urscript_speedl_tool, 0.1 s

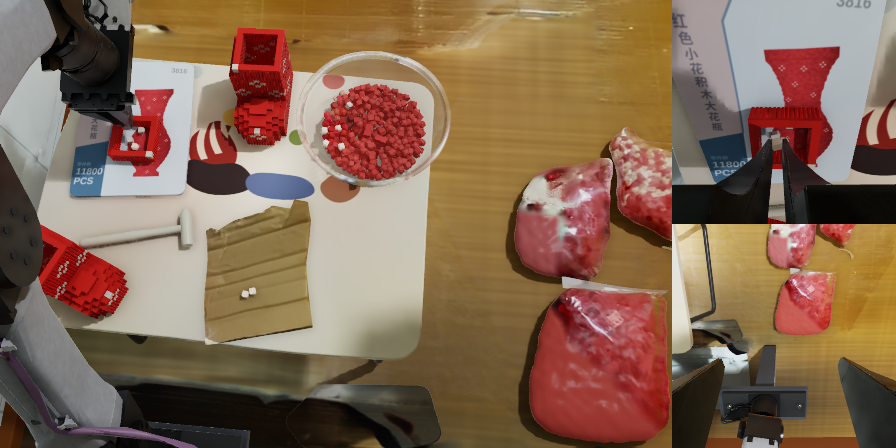R 287 413 200, 4 88 47, 100 -1 -8, 87. L -290 691 370, 1 97 23, 100 0 -4, 7. Camera 737, -4 95 31, 100 4 0

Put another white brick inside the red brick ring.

speedl(in_tool([0.000, 0.000, 0.000, 0.00, 0.00, 0.00]), a=5) # right
rq_move(0) # right
speedl(in_tool([-0.015, -0.001, 0.032, -0.02, -0.08, 0.01]), a=5) # left
rq_move(249) # left
